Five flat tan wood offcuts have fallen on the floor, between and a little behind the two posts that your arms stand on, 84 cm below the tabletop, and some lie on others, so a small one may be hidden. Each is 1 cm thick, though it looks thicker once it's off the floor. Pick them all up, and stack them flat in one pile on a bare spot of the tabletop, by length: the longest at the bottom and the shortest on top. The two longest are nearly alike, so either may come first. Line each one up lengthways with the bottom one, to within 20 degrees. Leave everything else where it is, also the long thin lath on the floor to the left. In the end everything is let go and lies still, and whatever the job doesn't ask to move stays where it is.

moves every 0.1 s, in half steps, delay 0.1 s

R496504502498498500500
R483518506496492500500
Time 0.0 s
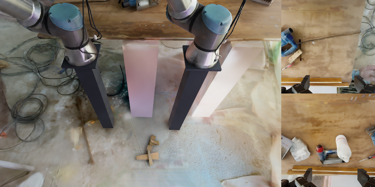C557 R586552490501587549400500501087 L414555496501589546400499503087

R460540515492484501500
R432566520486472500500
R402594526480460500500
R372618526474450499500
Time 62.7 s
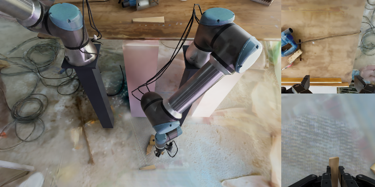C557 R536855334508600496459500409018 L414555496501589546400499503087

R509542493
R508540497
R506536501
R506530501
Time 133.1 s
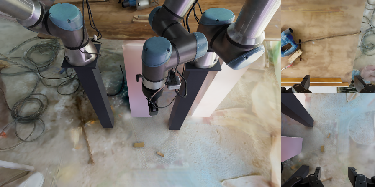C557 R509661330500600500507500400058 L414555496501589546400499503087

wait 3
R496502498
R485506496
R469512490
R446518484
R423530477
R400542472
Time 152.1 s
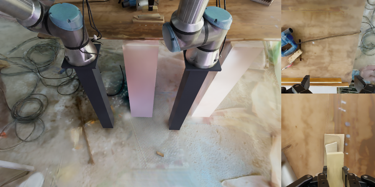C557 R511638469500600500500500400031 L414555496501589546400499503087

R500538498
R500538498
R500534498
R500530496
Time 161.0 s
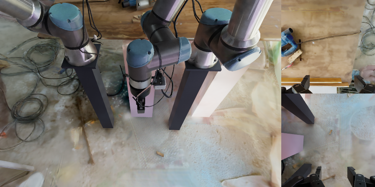C557 R494668333500600501502500400054 L414555496501589546400499503087

R382628422500514500500
R383654416500516500500
R387680413498516500500
R397706412498518500500
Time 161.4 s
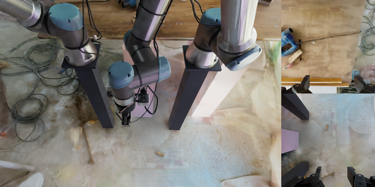C557 R480684323500600501496501400054 L414555496501589546400499503087

R411732414498518500500
R438686435500514500500
R452704437500514500500
R469726441500516500500
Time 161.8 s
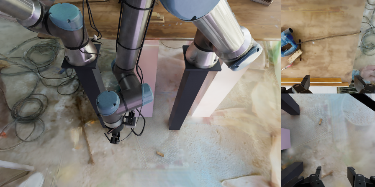C557 R470709314500600500489500401054 L414555496501589546400499503087

R483760444500518500500
R493712457500514500500
R510734463500514500500
R531750472500516500500
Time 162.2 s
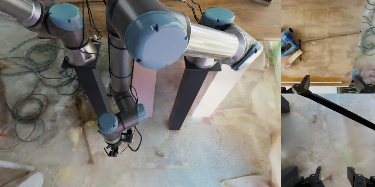C557 R468736308500600500483500401054 L414555496501589546400499503087

R530702480500512500500
R551728486500514500500
R572746495500514500500
R562698498500512500500
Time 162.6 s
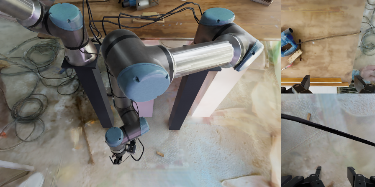C557 R472763305500600500477500403054 L414555496501589546400499503087

R584718510500514500500
R605730521500514500500
R589684519500512500500
R611700531500512500500
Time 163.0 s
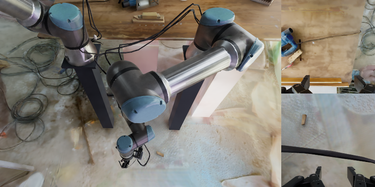C557 R482790307500600500472500404054 L414555496501589546400499503087

R630704543500514500500
R652716556500514500500
R625670547500512500500
R636666558500512500500
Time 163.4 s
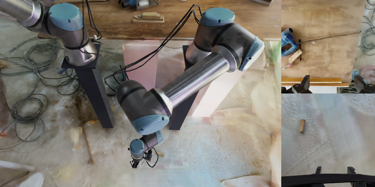C557 R498814311500600500467500406054 L414555496501589546400499503087

R643658565500512500500
R654656574500512500500
R661650579500512500500
R655636580500510500500
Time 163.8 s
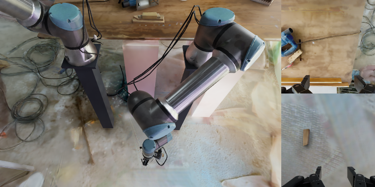C557 R514833319500600500462501407054 L414555496501589546400499503087

R642616577500510502500
R623594570500508502500
R600572556500506502500
R574550541
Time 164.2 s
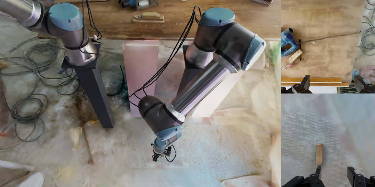C557 R531846328500600501459501409054 L414555496501589546400499503087

R546530527
R526518515
R513508506
R504504503
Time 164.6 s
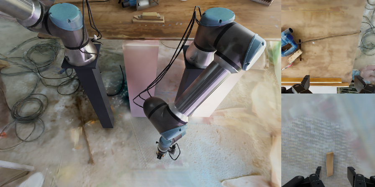C557 R537850331500600501458500409054 L414555496501589546400499503087

hold
hold
hold
hold
R500510500500500500490
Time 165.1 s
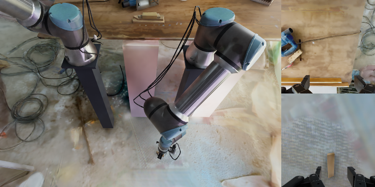C557 R537850332500600501458500409054 L414555496501589546400499503087

R500520502500500500490
R500528504500500498490
R503534506
R503538506
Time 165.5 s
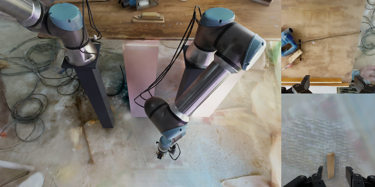C557 R537852332500600500458500409044 L414555496501589546400499503087

R503540506
R503540506
R502542504
R502540502
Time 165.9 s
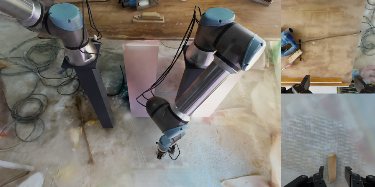C557 R537857333500600500458500409044 L414555496501589546400499503087

R502540502
R502536500
R502530500
R502524500
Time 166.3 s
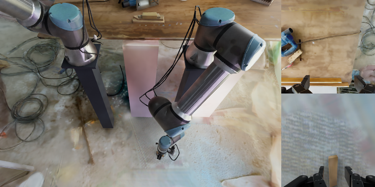C557 R537862333500600500458500409044 L414555496501589546400499503087

R502520500
R502514500500500500460
R502508500500500500460
R500504500500500500460
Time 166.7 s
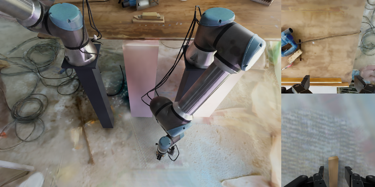C557 R537864333500600500458500409044 L414555496501589546400499503087

R502502500
R502502500500500500466
R502502500500500500481
R502500500500500500482
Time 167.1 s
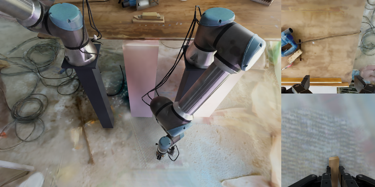C557 R537864333500600500458500409018 L414555496501589546400499503087

R502500502500500500482
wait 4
R500494500
R500486500
R500476500
R494466497
R493462495
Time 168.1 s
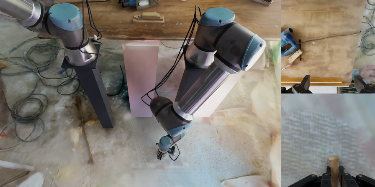C557 R538862333500600501458501409018 L414555496501589546400499503087

R493458495
R493456495
R493456495
R493466495
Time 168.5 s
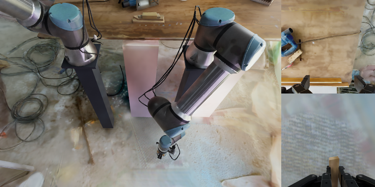C557 R538858333500600501458501409018 L414555496501589546400499503087

R494476497
R494486497
R494492497
R493494495
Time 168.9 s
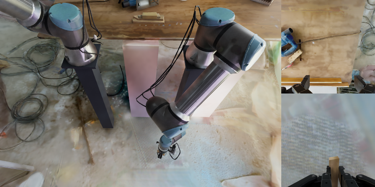C557 R538855333500600501458501409018 L414555496501589546400499503087

R493496495
R493498495
R496498497
hold
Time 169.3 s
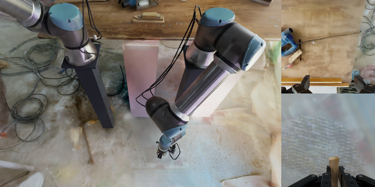C557 R537855333500600500458500409018 L414555496501589546400499503087

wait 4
R498498498
R485490492
R463478478500498500490
R437460465
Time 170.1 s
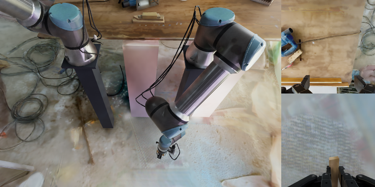C557 R536854332500600500458500409018 L414555496501589546400499503087

R411440450500494500490
R384418438500494500490
R362396426500492500490
R341370419500492500490
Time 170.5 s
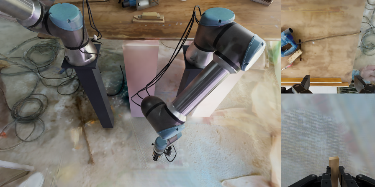C557 R525846326500600500460500408018 L414555496501589546400499503087

R326344414500490500490
R314316414500490500490
R357350435500492500490
R353330437500490500490
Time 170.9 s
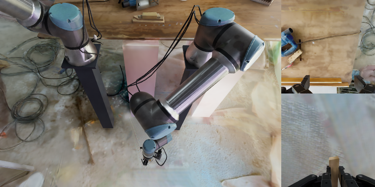C557 R504828315500600500463500407018 L414555496501589546400499503087

R352306442500490500490
R384342456500492500490
R374308459500490500490
R375278465500490500490
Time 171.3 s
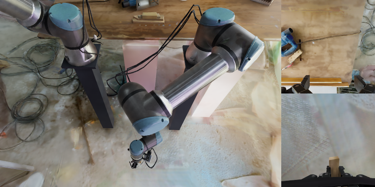C557 R488808309500600500467500406018 L414555496501589546400499503087

R400318474500492498490
R399282478500490500490
R404254488500488500490
R427300493500490500490
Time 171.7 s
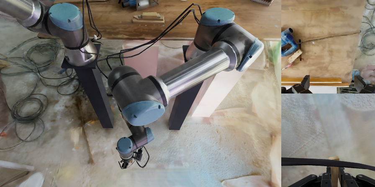C557 R475783305500600500471500404018 L414555496501589546400499503087

R430268503500490500490
R443246515500488500490
R458294515500492500490
R469268526500490500490
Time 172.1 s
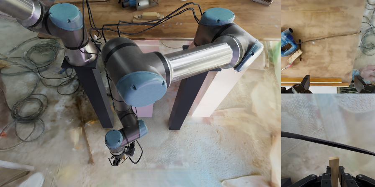C557 R467755305500600500475500403018 L414555496501589546400499503087

R486252536500488500490
R494302533500490500490
R509282543500490500490
R529274555500488500490
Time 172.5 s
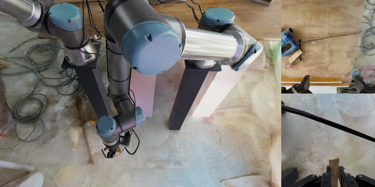C557 R465728309500600500479500402018 L414555496501589546400499503087

R548258567500488500490
R545308557500490500490
R562312563500490500490
R577320569500490500490
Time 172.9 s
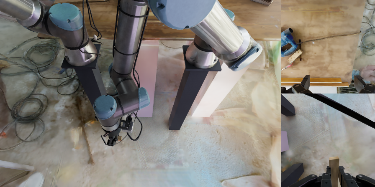C557 R470702315500600500484500401018 L414555496501589546400499503087

R596320577502488500490
R611326583502488500490
R621340586502488500490
R627362583500488500490
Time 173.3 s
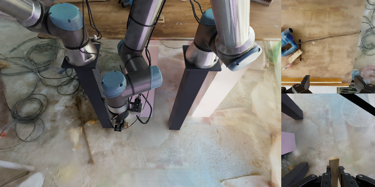C557 R481681324500600500488500401018 L414555496501589546400499503087

R627384579500488498490
R622406572500490498490
R612426563500490498490
R601442554500492500490
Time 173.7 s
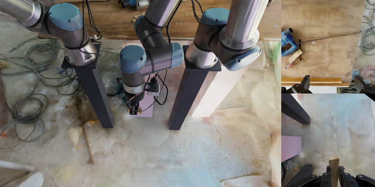C557 R495667333500600500493500400018 L414555496501589546400499503087

R586458546500494500490
R569470536
R550480526
R532488518
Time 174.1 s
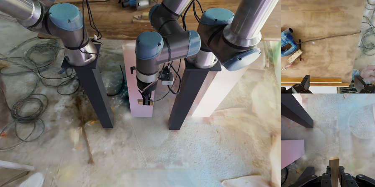C557 R505662338500600500495500400018 L414555496501589546400499503087

R519494510
R511498507
R504500503
hold
